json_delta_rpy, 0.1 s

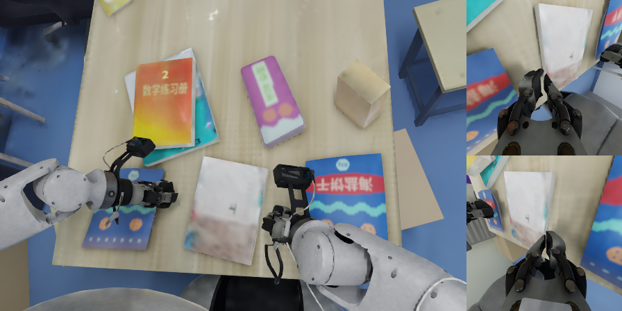R 257 -76 67, 29 52 -80, 6 -85 -53, 0. L 285 155 67, 9 -55 -83, -19 -83 53, 0. Camera 190 -177 869, 23 23 -94, 10 -97 -22

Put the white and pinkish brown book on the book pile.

{"right": {"position": {"x": 0.4, "y": 6.3, "z": -10.0}, "rotation": {"roll": 0.0, "pitch": 0.2, "yaw": -0.1}}, "left": {"position": {"x": -0.7, "y": -5.9, "z": -10.5}, "rotation": {"roll": 0.0, "pitch": 0.0, "yaw": -0.4}}}
